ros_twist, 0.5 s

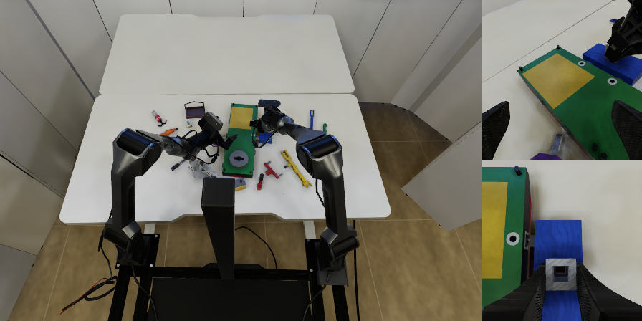R 486 -121 55, 49 -2 -87, -5 -100 0, 26. L 449 47 90, 73 -54 -42, -65 -74 -16, 100. Camera -198 -17 968, 50 0 -87, 3 -100 2

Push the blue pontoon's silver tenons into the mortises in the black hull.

right_twist: {linear: {x: 0.001, y: 0.023, z: 0.001}, angular: {x: -0.01, y: 0.00, z: -0.02}}
right_gripper: {position: 0.014}
left_twist: {linear: {x: 0.000, y: 0.000, z: 0.000}, angular: {x: 0.00, y: 0.00, z: 0.00}}
left_gripper: {position: 0.100}
